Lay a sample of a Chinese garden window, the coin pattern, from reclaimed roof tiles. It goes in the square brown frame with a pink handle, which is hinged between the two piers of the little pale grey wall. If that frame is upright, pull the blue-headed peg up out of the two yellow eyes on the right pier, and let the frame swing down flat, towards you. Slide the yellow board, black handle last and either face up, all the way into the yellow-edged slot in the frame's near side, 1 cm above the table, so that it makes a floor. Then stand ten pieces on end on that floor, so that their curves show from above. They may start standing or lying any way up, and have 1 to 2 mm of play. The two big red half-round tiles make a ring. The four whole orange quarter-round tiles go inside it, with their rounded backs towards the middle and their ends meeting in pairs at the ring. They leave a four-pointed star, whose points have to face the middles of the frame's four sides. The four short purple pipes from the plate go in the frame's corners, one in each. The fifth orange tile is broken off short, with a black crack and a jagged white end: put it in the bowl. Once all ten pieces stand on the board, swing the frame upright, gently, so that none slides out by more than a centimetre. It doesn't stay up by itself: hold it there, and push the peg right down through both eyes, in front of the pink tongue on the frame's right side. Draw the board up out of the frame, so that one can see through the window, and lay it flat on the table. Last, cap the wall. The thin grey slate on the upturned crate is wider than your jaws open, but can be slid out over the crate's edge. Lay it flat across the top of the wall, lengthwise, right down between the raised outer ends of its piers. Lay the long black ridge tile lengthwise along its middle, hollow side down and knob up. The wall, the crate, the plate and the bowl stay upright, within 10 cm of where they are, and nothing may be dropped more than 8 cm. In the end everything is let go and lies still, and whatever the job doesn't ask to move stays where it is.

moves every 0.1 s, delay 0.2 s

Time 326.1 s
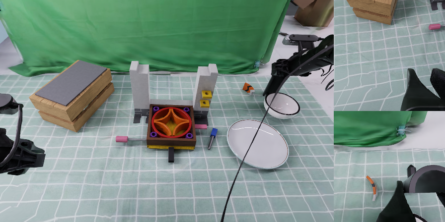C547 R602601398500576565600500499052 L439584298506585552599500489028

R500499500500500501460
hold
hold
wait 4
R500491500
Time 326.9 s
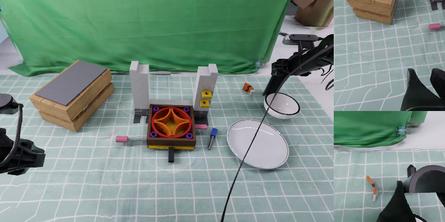C547 R602601398500576565600500499052 L439584298506585552599500489028

R500482500
R500470500
R501462500
R496457495500499499490
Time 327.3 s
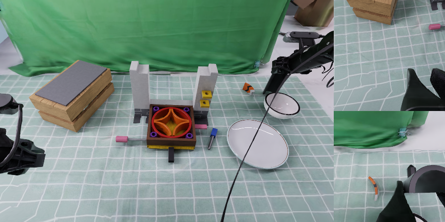C547 R602598398499576565600501500052 L439584298506585552599500489028

R490456491499497498490
R472462482498491497490
R457465475497486497490
R445469469497481497490
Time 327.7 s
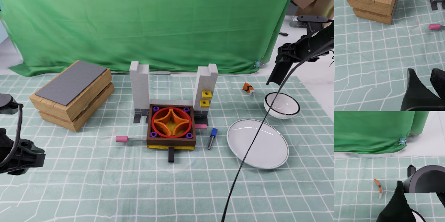C547 R600587397498577564600501502052 L439584298506585552599500489028

R441473465496479497490
R442477460496478497490
R443478458497478498490
R446479455497478498490
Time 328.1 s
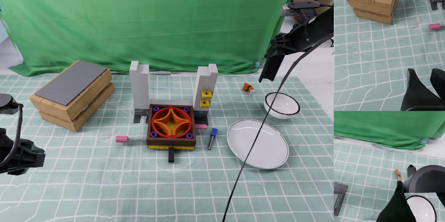C547 R583576388488579560598498522052 L439584298506585552599500489028

R448479453498478498490
R450480449498477498490
R452482447498477498490
R454484444498476498490
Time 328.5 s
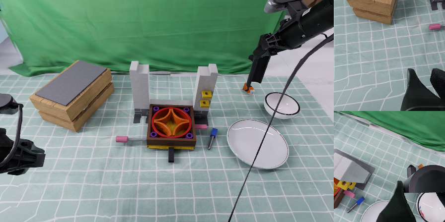C547 R567570376477581554591498542052 L439584298506585552599500489028

R456486442498476498490
R456492441498474499490
R456497440498473499490
R456506441498471500490
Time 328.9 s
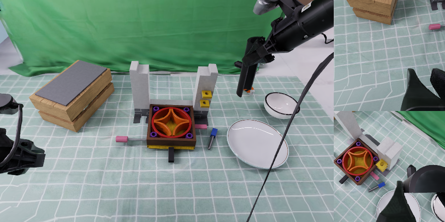C547 R550564356464583543574497567052 L439584298506585552599500489028

R456512441498469500490
R457520442498468501490
R458525443499468501490
R460530444499468502490
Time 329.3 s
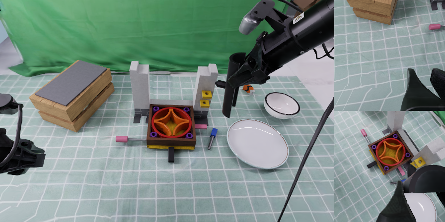C547 R535565336452583528549498587052 L439584298506585552599500489028

R462532446500469503490
R466532446500470505490
R468532445501470505490
R472532442501471506490
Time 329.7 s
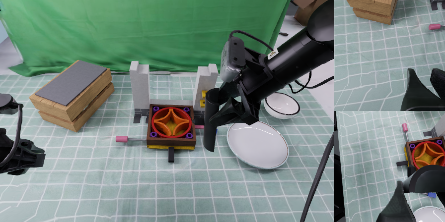C547 R523574319445583509519501598052 L439584298506585552599500489028

R475531440501472507490
R482529445501475507490
R486526451501479506490
R491524465501485505490
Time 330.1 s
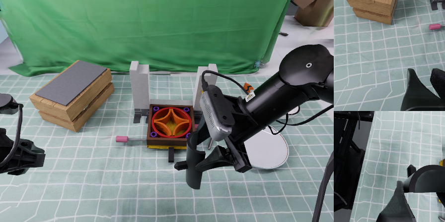C547 R513586297441579487481502598052 L439584298506585552599500489028

R495523477500491503490
R498523487500495502490
R499524493
R500518495
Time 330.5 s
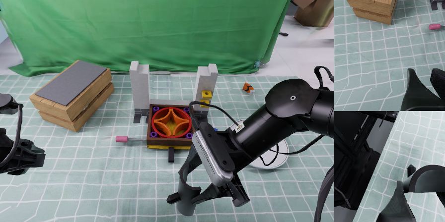C547 R511594286440577478465499594052 L439584298506585552599500489028

R501511496
R501506496
R501505496
R501505495
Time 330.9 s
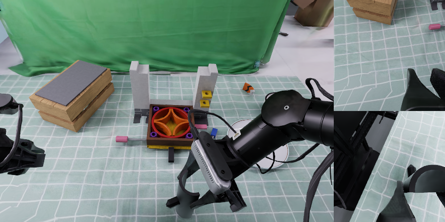C547 R511597286439576479464498593052 L439584298506585552599500489028

R501505495
R501504496
R500503498
hold
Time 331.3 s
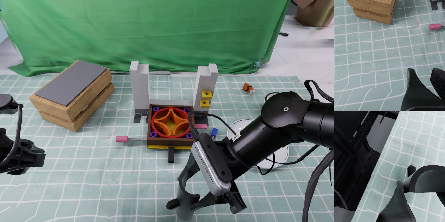C547 R511598285439576478464499593052 L439584298506585552599500489028

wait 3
R500503500
R500506501500501501490
R500505501
R500505501
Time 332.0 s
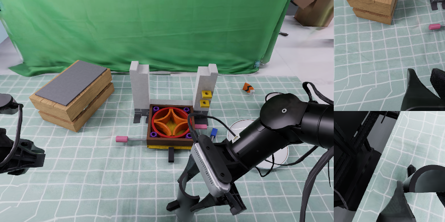C547 R511599285439576477464500593052 L439584298506585552599500489028

R499505501500501501490
R499505501
R500505501
R500503501
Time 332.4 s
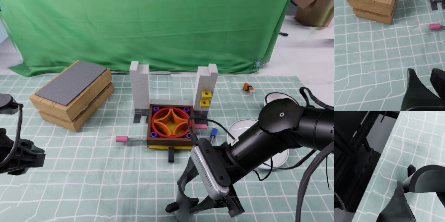C547 R510601285439576477465500594052 L439584298506585552599500489028

R501503501
R501503501
R502503501
R502503501
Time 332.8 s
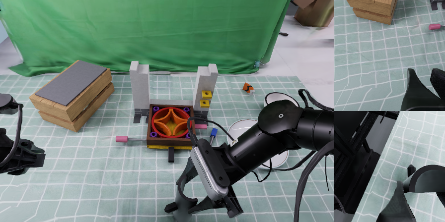C547 R510601285438575477465499594052 L439584298506585552599500489028

R502503501
R502503501
R501503501
R501503501
R501502501
R501502500
R501501500
R500499500
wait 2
R500499500500500500529
R500500500500500500529
R500499500500500500523
R500497499
R500497499
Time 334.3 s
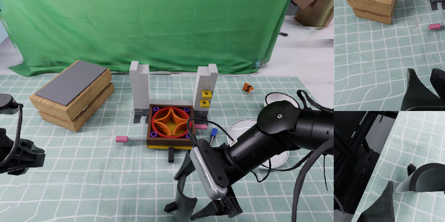C547 R510602285438575477465500594077 L439584298506585552599500489028

R500497499
R500497499
R500497499
R500497499
R500497499
R500498500
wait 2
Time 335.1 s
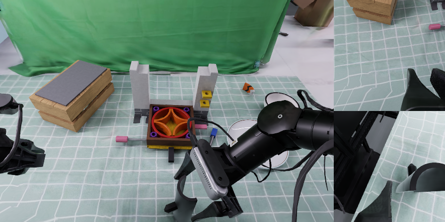C547 R510602285438575477465500594079 L439584298506585552599500489028

hold
R506492502
R512485504
R517479506
R520475507
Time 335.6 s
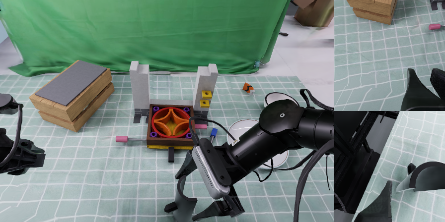C547 R511601285438575477465500594079 L439584298506585552599500489028

R524472512500501499500
R527469517500503498500
R524475536499511496491
R519483552498518494491
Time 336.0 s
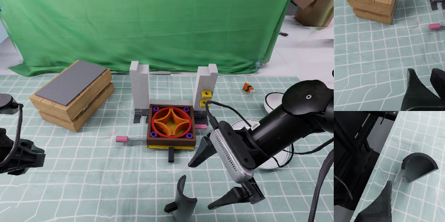C547 R518592289437575478466499594079 L439584298506585552599500489028

R518490566497525493486
R519496572496528493490
R523498574496529493486
R525499576498530494490
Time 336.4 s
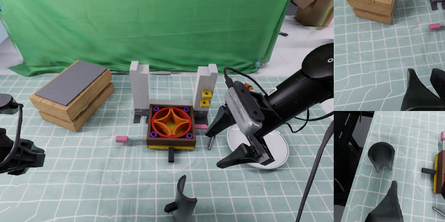C547 R524585306438578490484500599064 L439584298506585552599500489028

R529501576499530495486
R531503576499530496490
R534508575499529497493
R536512573500528498500
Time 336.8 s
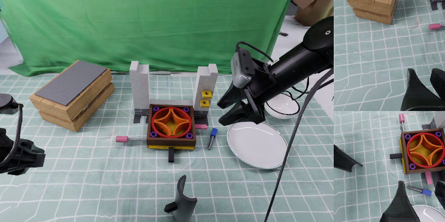C547 R531583327442581504512503599047 L439584298506585552599500489028

R538517571500527498500
R539521570501526499500
R541526568501526499500
R542529566502525499500
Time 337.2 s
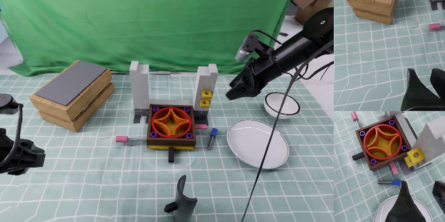C547 R543587353449583522544503590041 L439584298506585552599500489028

R545532563502524500500
R547533560502524500500
R550535557503524500500
R552536554503524500500
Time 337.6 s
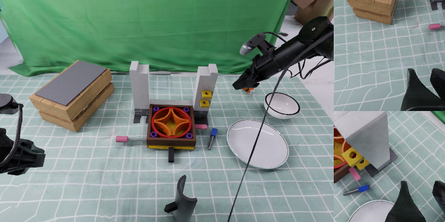C547 R557596374457583535566503575041 L439584298506585552599500489028

R550533548504522500500
R548531542504520500500
R538524531503516500500
R529518524503512500500
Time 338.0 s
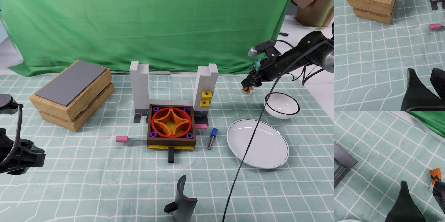C547 R573608390467583545582502557041 L439584298506585552599500489028

R516510515503507500500
R508505510503504499500
R504502507502503499500
R503501506
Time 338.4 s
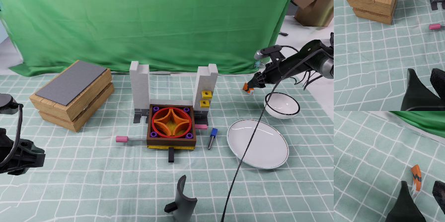C547 R581613396472582549588502548041 L439584298506585552599500489028

R502501506
R502502506
R501502505
R500501503
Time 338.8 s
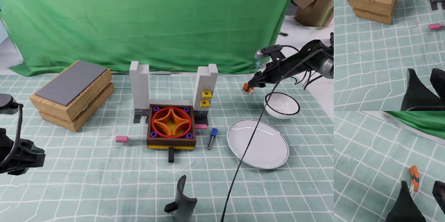C547 R581613396472582550589501547041 L439584298506585552599500489028

hold
hold
hold
hold
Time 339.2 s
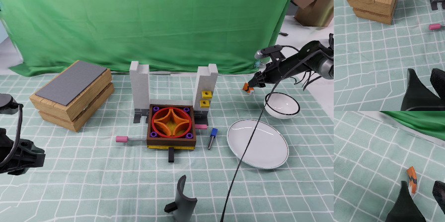C547 R582614398474582551589500545041 L439584298506585552599500489028

hold
hold
hold
hold
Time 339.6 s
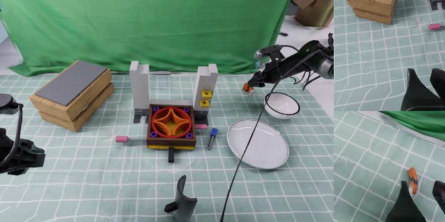C547 R582614398473582551589500546041 L439584298506585552599500489028

R499507503
R498512505501501499500
R498514506
R498513506
R496512504
R497510504
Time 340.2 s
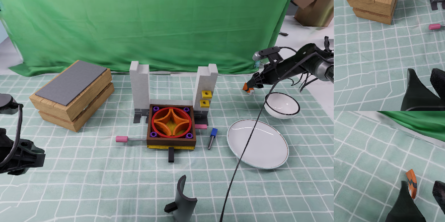C547 R582617399475581553590499544041 L439584298506585552599500489028

R498506503
R498504504
R498505504
R498506505
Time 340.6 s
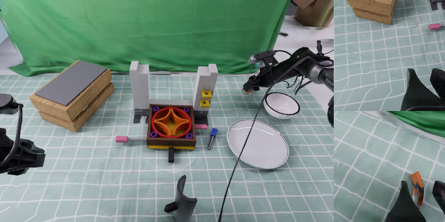C547 R580620400475582552589499545041 L439584298506585552599500489028

R498506504
R499504502
hold
hold
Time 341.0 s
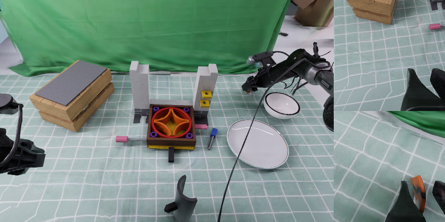C547 R580622402475581552589499545041 L439584298506585552599500489028

hold
R500500500500500500460
R500499500500500500460
R500499500500500500475
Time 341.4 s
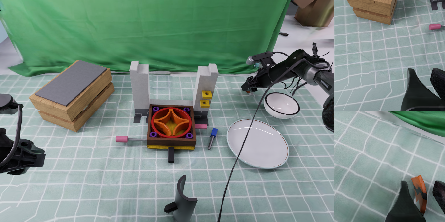C547 R580622402475581552589499545041 L439584298506585552599500489028

R500500500500500500493
R500501500500500500494
R500501500500500500494
hold
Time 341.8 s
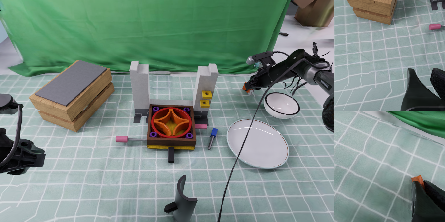C547 R580622402475581552589499545007 L439584298506585552599500489028

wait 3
R500488499
R500475499
R498457494
R497440489
R497427481
R497422475
R513445462492501497494
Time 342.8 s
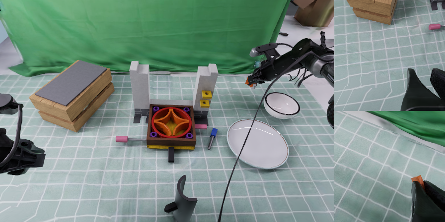C547 R580611400475582552590499544007 L439584298506585552599500489028

R529471451484504494494
R544507448478506492494
R550529450476508491494
R542537460480506493494
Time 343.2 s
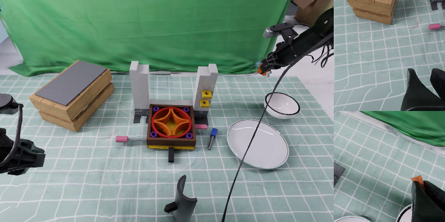C547 R583594390479586546590499543007 L439584298506585552599500489028

R532536467484505495494
R519532479490503497494
R511531487494502498494
R507528494497501499494
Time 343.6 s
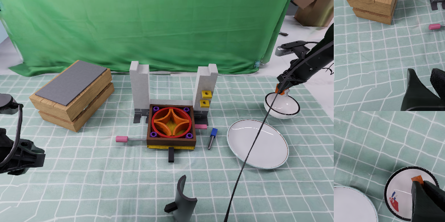C547 R596604379488595530592500538007 L439584298506585552599500489028

R505527497
R504518498
R504510498
R504503498500500500514
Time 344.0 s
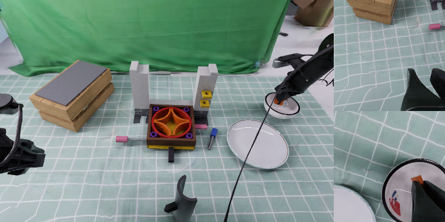C547 R598615376490596525593501536007 L439584298506585552599500489028

R504501498500500500514
R503501498500500500510
R503500497
R502500498
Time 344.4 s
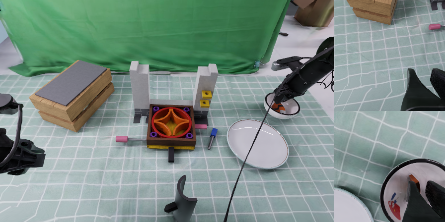C547 R598616376490596525593500536019 L439584298506585552599500489028

R501499499
R501497500
R500497500
R500498500
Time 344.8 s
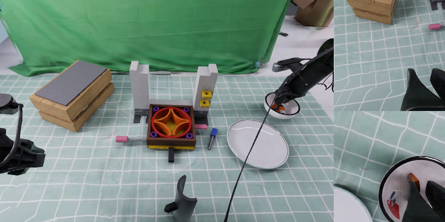C547 R599617375490596524593500536020 L439584298506585552599500489028

R499498500
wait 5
R500489498
R501477496
R500465493500499500500
